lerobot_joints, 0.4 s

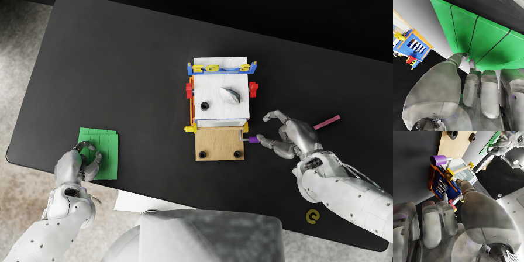R joints 100 -44 -57 93 -44 -44 11, 430 -105 108, 8 72 -69, -99 14 3, 40, tips -49 -71 199, -46 -120 200, -24 -78 96, -5 -82 91, 16 -87 80. L joints -24 -36 76 94 -102 -38 -18, 262 369 17, 54 -27 -80, 41 91 -3, 9, tips -40 86 192, -41 101 192, -25 77 99, -5 79 94, 14 83 85. Camera 245 48 1012, 15 4 -99, 24 -97 0
{"right_j1.pos": 100.1, "right_j2.pos": -43.6, "right_j3.pos": -56.8, "right_j4.pos": 93.2, "right_j5.pos": -44.3, "right_j6.pos": -43.6, "right_j7.pos": 11.4, "right_grip.pos": 43, "right_thumb_x.pos": -49.2, "right_thumb_y.pos": -70.9, "right_thumb_z.pos": 198.8, "right_index_x.pos": -46.4, "right_index_y.pos": -120.2, "right_index_z.pos": 199.6, "right_middle_x.pos": -24.3, "right_middle_y.pos": -77.7, "right_middle_z.pos": 96.4, "right_ring_x.pos": -4.6, "right_ring_y.pos": -81.7, "right_ring_z.pos": 91.3, "right_little_x.pos": 16.1, "right_little_y.pos": -87.3, "right_little_z.pos": 80.4, "left_j1.pos": -24.4, "left_j2.pos": -35.9, "left_j3.pos": 75.7, "left_j4.pos": 94.2, "left_j5.pos": -101.7, "left_j6.pos": -38.3, "left_j7.pos": -17.5, "left_grip.pos": 10, "left_thumb_x.pos": -40.3, "left_thumb_y.pos": 85.6, "left_thumb_z.pos": 192.0, "left_index_x.pos": -40.9, "left_index_y.pos": 101.3, "left_index_z.pos": 191.8, "left_middle_x.pos": -25.4, "left_middle_y.pos": 76.8, "left_middle_z.pos": 99.3, "left_ring_x.pos": -5.3, "left_ring_y.pos": 79.3, "left_ring_z.pos": 94.0, "left_little_x.pos": 13.6, "left_little_y.pos": 82.9, "left_little_z.pos": 84.6}

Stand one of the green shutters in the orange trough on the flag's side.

{"right_j1.pos": 100.1, "right_j2.pos": -43.6, "right_j3.pos": -56.8, "right_j4.pos": 93.2, "right_j5.pos": -44.3, "right_j6.pos": -43.6, "right_j7.pos": 11.4, "right_grip.pos": 46, "right_thumb_x.pos": -49.2, "right_thumb_y.pos": -70.9, "right_thumb_z.pos": 198.8, "right_index_x.pos": -46.1, "right_index_y.pos": -119.3, "right_index_z.pos": 199.5, "right_middle_x.pos": -24.3, "right_middle_y.pos": -77.7, "right_middle_z.pos": 96.4, "right_ring_x.pos": -4.6, "right_ring_y.pos": -81.7, "right_ring_z.pos": 91.3, "right_little_x.pos": 16.1, "right_little_y.pos": -87.3, "right_little_z.pos": 80.4, "left_j1.pos": -25.3, "left_j2.pos": -35.7, "left_j3.pos": 75.5, "left_j4.pos": 94.8, "left_j5.pos": -102.1, "left_j6.pos": -38.1, "left_j7.pos": -18.0, "left_grip.pos": 11, "left_thumb_x.pos": -40.3, "left_thumb_y.pos": 85.6, "left_thumb_z.pos": 192.0, "left_index_x.pos": -40.9, "left_index_y.pos": 101.3, "left_index_z.pos": 191.8, "left_middle_x.pos": -25.4, "left_middle_y.pos": 76.8, "left_middle_z.pos": 99.3, "left_ring_x.pos": -5.3, "left_ring_y.pos": 79.3, "left_ring_z.pos": 94.0, "left_little_x.pos": 13.6, "left_little_y.pos": 82.9, "left_little_z.pos": 84.6}
